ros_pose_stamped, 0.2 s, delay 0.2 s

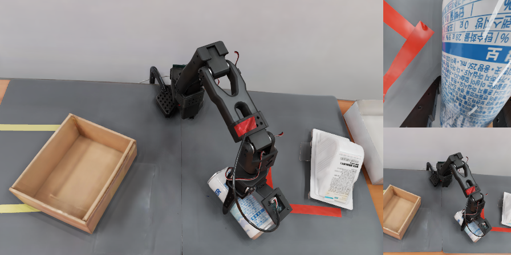R 225 115 31, 17 8 -98, 63 -78 4, 52. Camera 427 -35 570, -55 9 -83, 2 100 10
pose: {position: {x: 0.2249, y: 0.1150, z: 0.0314}, orientation: {x: -0.938, y: -0.333, z: -0.093, w: 0.011}}
gripper: {position: 0.0519}

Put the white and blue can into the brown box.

pose: {position: {x: 0.2388, y: 0.0561, z: 0.0782}, orientation: {x: -0.963, y: -0.251, z: -0.099, w: -0.001}}
gripper: {position: 0.0114}
